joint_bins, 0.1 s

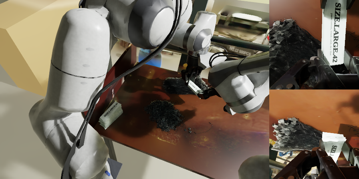R joints 117 -28 -106 -152 26 186 -76, 498 -95 100, 34 44 -83, -79 61 0, 37. L joints -21 28 -4 -105 -6 128 -75, 554 -22 99, -14 -6 -99, -80 59 8, 41. Camera -119 12 731, 61 25 -75, 37 -93 -1

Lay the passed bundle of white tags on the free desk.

126 128 129 127 128 128 127 1 127 128 129 129 129 125 126 172
